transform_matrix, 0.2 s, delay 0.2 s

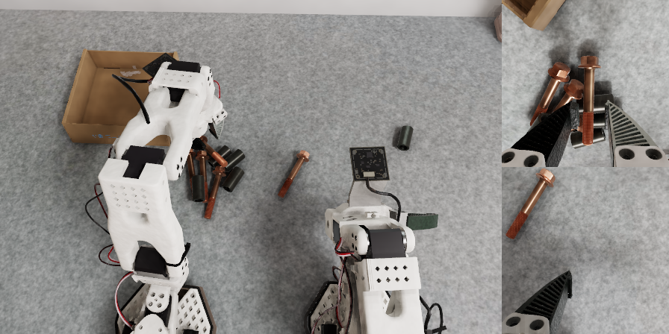R 119 -118 45, 48 3 -88, 2 -100 -2, 111. L 235 77 53, 5 -1 -100, 66 -75 4, 21. Camera -64 5 566, 44 2 -90, 1 -100 -2
right matrix: 0.876 0.018 0.482 0.119 0.004 -1.000 0.029 -0.118 0.482 -0.024 -0.876 0.045; gripper: 0.111
left matrix: 0.749 0.661 0.047 0.235 0.662 -0.750 -0.010 0.077 0.029 0.038 -0.999 0.053; gripper: 0.021

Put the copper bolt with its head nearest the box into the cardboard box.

left matrix: 0.781 0.624 -0.007 0.224 0.624 -0.781 -0.002 0.063 -0.007 -0.003 -1.000 0.033; gripper: 0.020
